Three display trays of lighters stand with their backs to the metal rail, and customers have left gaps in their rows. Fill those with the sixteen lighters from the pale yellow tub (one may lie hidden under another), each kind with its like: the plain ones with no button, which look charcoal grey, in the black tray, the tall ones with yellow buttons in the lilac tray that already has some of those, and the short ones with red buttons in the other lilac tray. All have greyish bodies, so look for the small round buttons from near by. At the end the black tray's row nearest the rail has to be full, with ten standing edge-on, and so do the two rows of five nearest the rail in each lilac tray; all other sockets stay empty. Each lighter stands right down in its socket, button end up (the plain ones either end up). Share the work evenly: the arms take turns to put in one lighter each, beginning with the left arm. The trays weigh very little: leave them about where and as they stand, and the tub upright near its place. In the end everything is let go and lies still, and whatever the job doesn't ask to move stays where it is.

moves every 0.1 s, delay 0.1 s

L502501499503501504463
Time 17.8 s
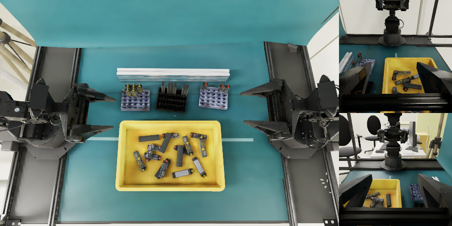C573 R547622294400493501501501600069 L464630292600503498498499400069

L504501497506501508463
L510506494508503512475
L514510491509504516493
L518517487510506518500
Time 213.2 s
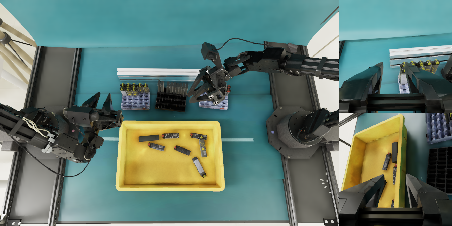C573 R517661313423551460495557582031 L446657316513522597599499487031

R493504487494492490500 L488474473
R493505484493491488500 L486475471
R493503487495492491500 L490481476
R493503486496492489500 L496489486
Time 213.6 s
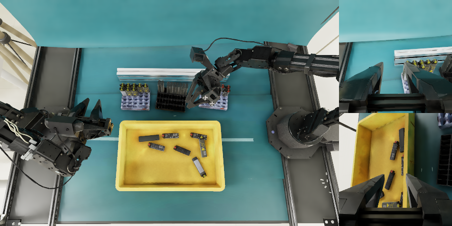C573 R516663309434556450497564576031 L442650308513522597599498487031

R492505484496491486500 L500495494
R492507481497490483500 L502497496
R491507479499490482500 L503497497
R492507480501491482500 L502498498
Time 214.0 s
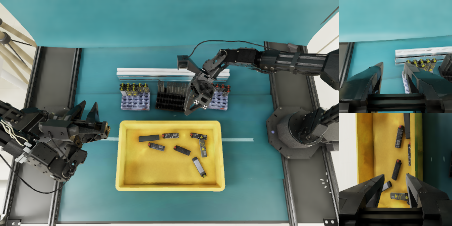C573 R514667303451564441504569572031 L441648306513522597599498487031

R492507481503491482500 L501499498
R492507481505492482500
R491507482506492482500
R491507482508493482500
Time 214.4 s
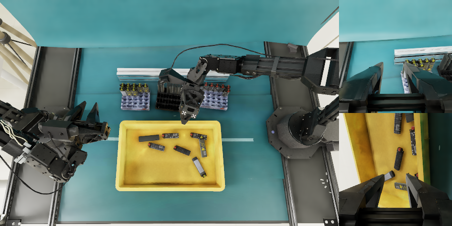C573 R513672295478576439517564575031 L441648306513523596599498487031

R492507483510495483500
R492506484512496484500
R491505484513497485500
R491505486515498485500
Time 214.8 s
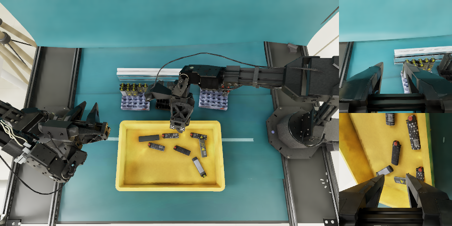C573 R511676290500586449527549583031 L441648306513523596599498487031

R491504486516499487500
R492504487517500488500
R492503488518501489500
R492502490519503491500
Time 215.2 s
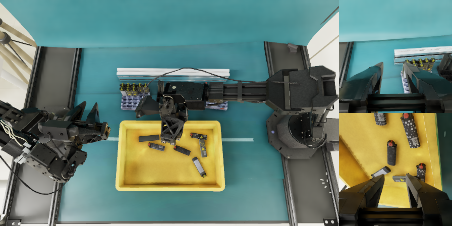C573 R509680285517593467536525590031 L441648306513523596599498487031

R492501491519504492500
R493502491514502496500
R493501492508499499500
R492500494505499501500
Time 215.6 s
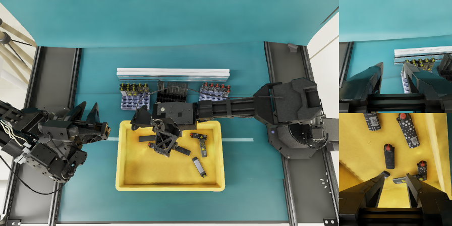C573 R509683281526595482540506592031 L441648306513523596599498487031

R493499496504500501500
R493499496504500501500
R493498495503500501500
R493498493503499501500
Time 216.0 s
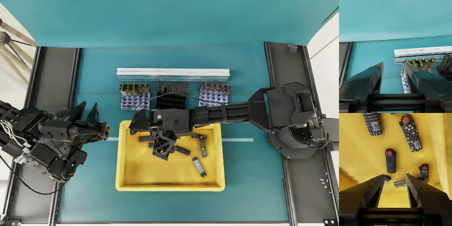C573 R508686280528595486540502592031 L441648306513523596599498487031

R494497495502499502500
R495495497502499503500
R495493499501500503500
R495492499501500503500
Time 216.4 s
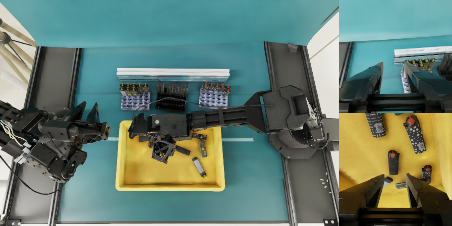C573 R508687279530595488539500592031 L441648306513523596599498487031

R495492499501500503500
R495492500501500503500
R496493499
R498494499
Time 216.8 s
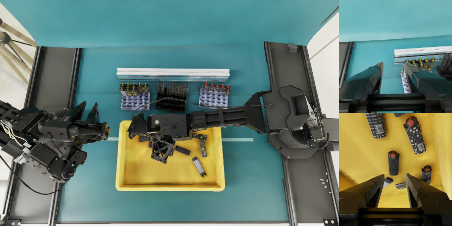C573 R507686279528595488539500592031 L441648306513523596599498487031

R498495499
R499495500
R499496500
R499496500
R499496500
R499496500
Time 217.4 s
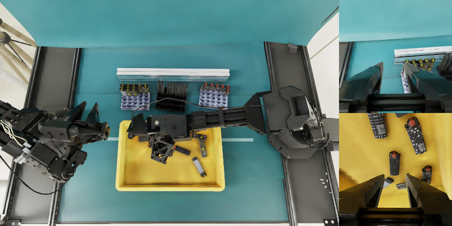C573 R506686278528595489539500592031 L441648306513523596599498487031

hold
hold
hold
hold
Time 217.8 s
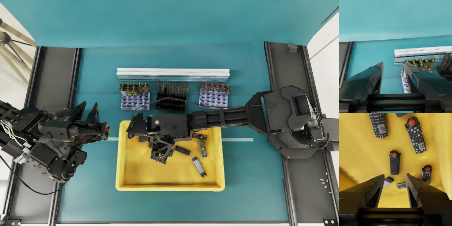C573 R506685278527596489539500592031 L441648306513523596599498487031

hold
R501508501499501500500
R502516501
R502523501
R503527501
R504528501
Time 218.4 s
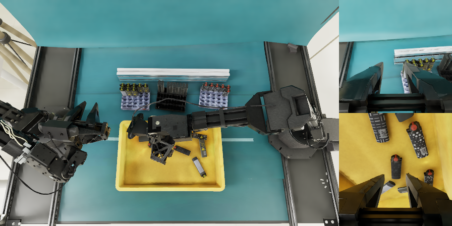C573 R505688278524596488540501592031 L441648306513523596599498487031

R505529502
R506529502500500496500
R506526501500500496500
R507525501500500496500
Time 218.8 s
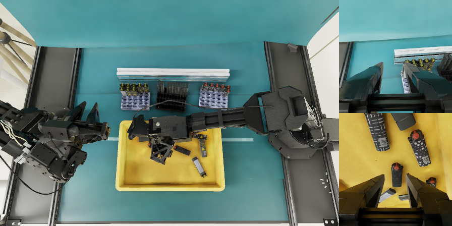C573 R505693278523596488540502592031 L441648306513523596599498487031

R507524501500500496500
R507524502500500496500
R507524502500500496500
R507521502500499496500
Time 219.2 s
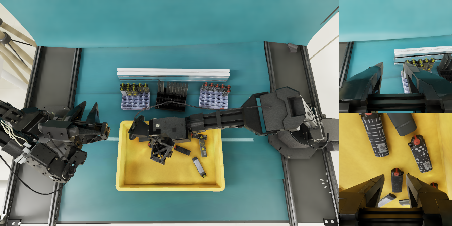C573 R505695278523597488541502591031 L441648306513523596599498487031

R507518502500499496500
R508516502500499496500
R508515502500500496500
R508516502500500496500
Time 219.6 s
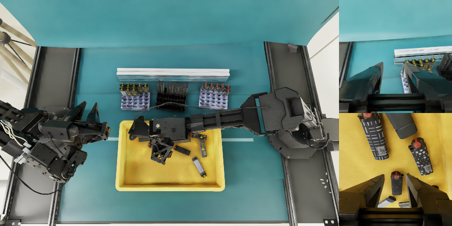C573 R505697278524596488540502592031 L441648306513523596599498487031

R505511501
R503506501
R502504501
hold
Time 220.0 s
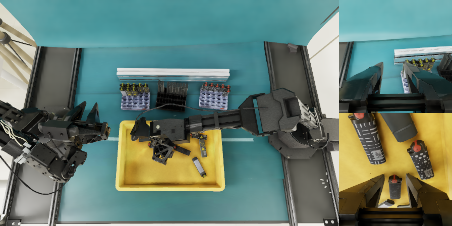C573 R506700278526596488540501592031 L441648306513523596599498487031

hold
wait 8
R501502500500500499476
R501502500500500499476
R500501500500500500487
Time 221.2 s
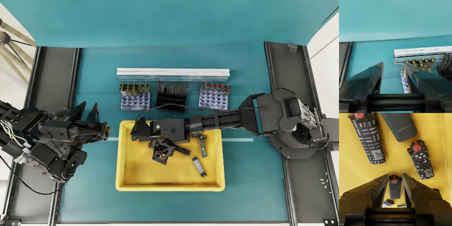C573 R507700278526596488540501592020 L441648306513523596599498487031

R500500500500500500489
R500501500500500500489
R500501500500500500489
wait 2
R500488500
R500475500
R504471503504505502490
R505467506509510507490
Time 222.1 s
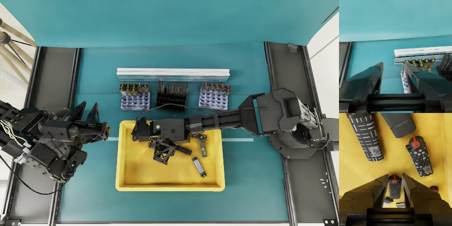C573 R508698279529595489541498591019 L441648306513523596599498487031

R514461512512513511490
R524458516514514512490
R533457521515515512490
R538457524515515511490
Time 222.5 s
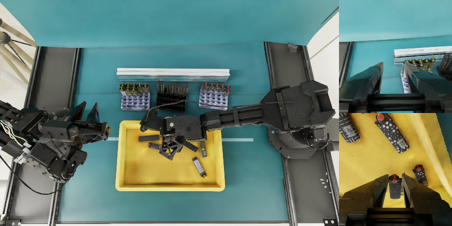C573 R517688285518598501557489581019 L441648306513523596599498487031

R537462523514513510490
R533468521512511509490
R528474518511510508490
R527475518511511508490
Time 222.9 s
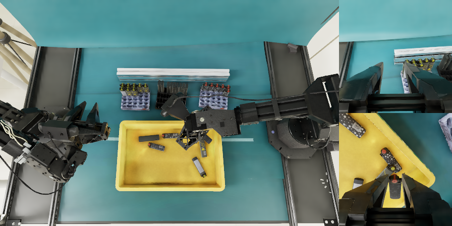C573 R529678293510599514570484569019 L441648306513523596599498487031

R529476519513512508490
R522480515510509507490
R521482514511510507490
R520484515512511508490
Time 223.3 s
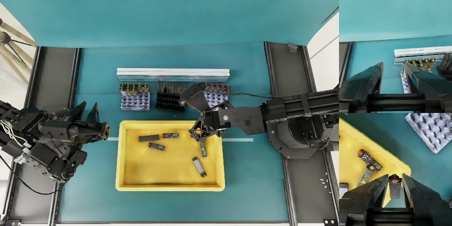C573 R537673298506597524579481558019 L441648306513523596599498487031

R516486512510509506490
R513488511510509506490
R513490510511510506490
R511490509510509506490
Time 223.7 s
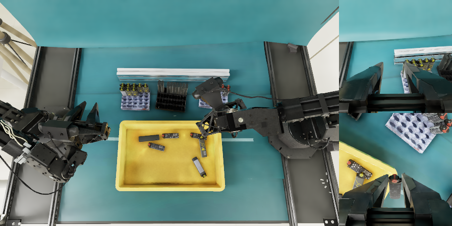C573 R543669303502593536588482543019 L441648306513523596599498487031

R510491508511509506490
R508493508511509506490
R507494507511509506490
R504495505507506504490
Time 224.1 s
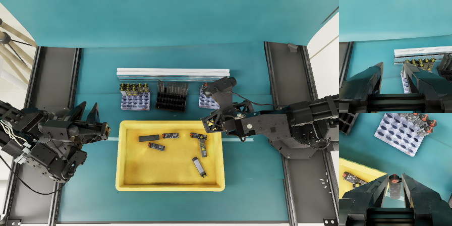C573 R546668305500589546594484531019 L441648306513523596599498487031

R504495505509508505490
R505495506513512507490
R504496506516514508490
R503498505516515507490
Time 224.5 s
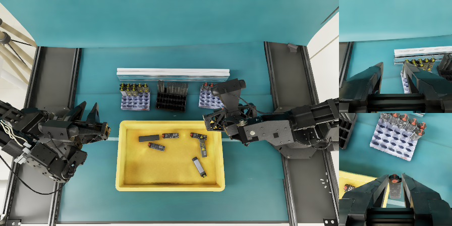C573 R548666306500583556598489516019 L441648306513523596599498487031

R502499505517515507490
R502500504517515506490
R500499503516514506490
R500499503516513506490
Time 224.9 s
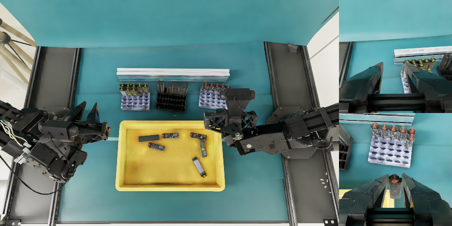C573 R549667307505573568600496497019 L441648306513523596599498487031

R497497502511508505490
R496496501506503502490
R496496501503501501490
R497496501
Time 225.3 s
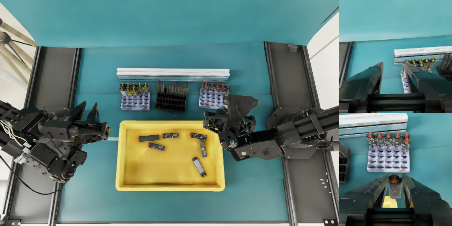C573 R549667308509566574599501488019 L441648306513523596599498487031

R497497501
R496496500
R497497500
R498499500
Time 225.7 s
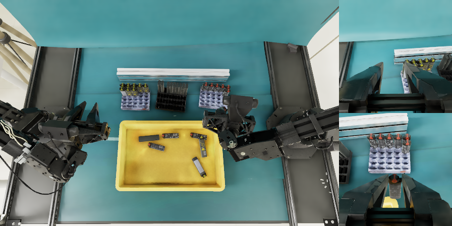C573 R549667308509566575599501487019 L441648306513523596599498487031

hold
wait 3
R503500515506498500490 L501499500498503503500
R507500529513497500490 L502499500496506505500
R509501531513498500490 L503499499496506504500
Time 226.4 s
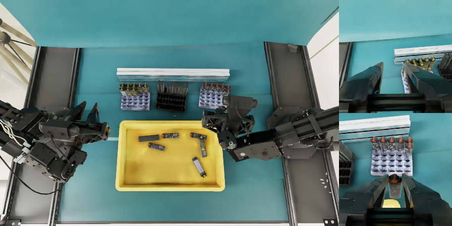C573 R548666311506560580599504490019 L442647305515525596599501484031

R511505535515499498490 L508503497494509507500
R512509539519500496490 L513506494492513510500
R512512543521501495490 L519511491490515511500
R512513544521501495490 L522515489489515511500
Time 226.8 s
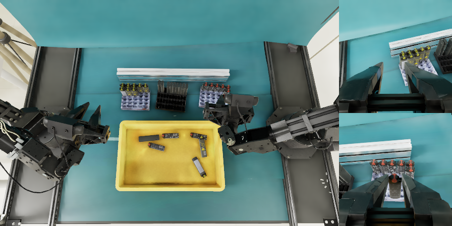C573 R550668322505545589600505492019 L445649304523534591596509472031

R510509534515500496490 L517512492492511508500
R509509521508500496490 L520516492492510508500
R508510512503500497490 L525521490490512510500
R507508507 L520516492493509507500
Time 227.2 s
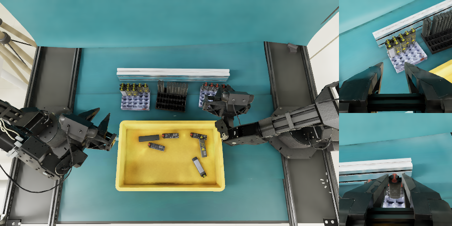C573 R551671331506530595600504493019 L452654300533546582588517456031

R508508505 L521518492493509507500
R509510504 L525522489492511509500
R508509504 L521518492493508507500
R508510503 L522519492492509508500
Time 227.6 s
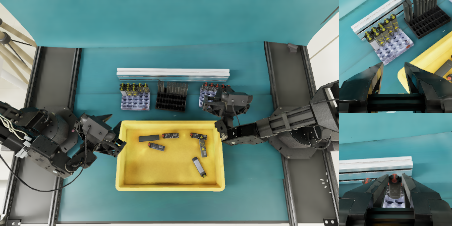C573 R551674332505530595600504494019 L460662296538558572578522442031

R509511503 L525523489491512510500
R509509503 L519518492493509507500
R507510503 L519518492492509507500
R507512503 L523521490490512510500
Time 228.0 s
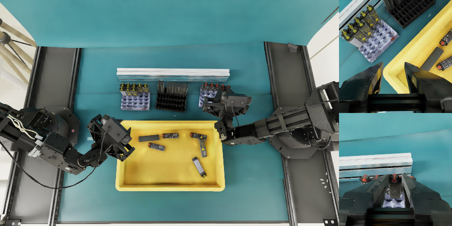C573 R552676332505530595600504493019 L466669293539568562567525430031

R507510503 L525524490489514512500
R507506503 L522521492489513511500
R508503503 L515513495491508506500
R508502503 L513511495491508506500
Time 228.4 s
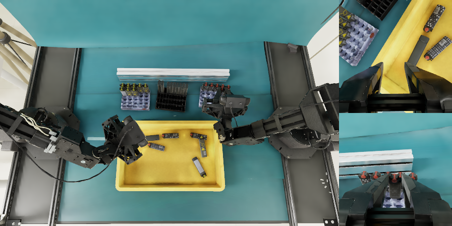C573 R552679332505530595600504493019 L473676290537579548552525418031

R508502503 L512510495492509507500
R507502503 L511509496492508506500
R506501503 L510508497491508506500
R504500502 L509506498492508506500
